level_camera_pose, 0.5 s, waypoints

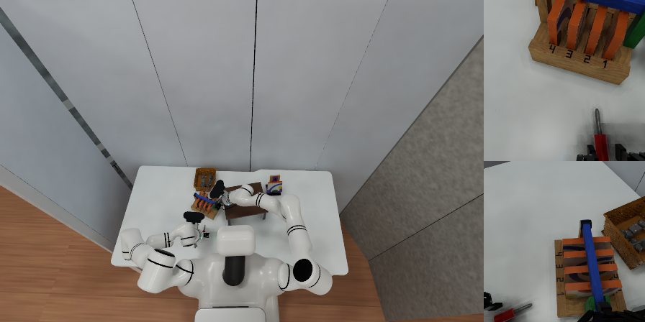R -137 1271 576, -44 86 25, 49 0 87, 0. L -214 1354 439, 4 94 34, 99 0 -11, 29. Camera 1384, 0 83 55, 100 1 0
R466818394456586525549500587000 L447838360504594534599500489029

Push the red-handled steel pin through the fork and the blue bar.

R466819394456587524549500587000 L447842360504594534599500489030
